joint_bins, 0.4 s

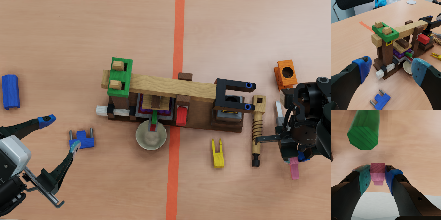R joints 39 35 -67 53 68 -8 -73, 222 -235 35, -29 -2 -96, 12 -99 -1, 15. L joints 32 -68 26 96 -34 -7 -41, 216 172 196, 73 -65 -21, -68 -73 -6, 51. Camera 44 4 914, 29 1 -96, 3 -100 0

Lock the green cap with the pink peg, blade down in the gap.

128 128 129 128 127 128 128 0 128 128 128 128 128 128 128 138
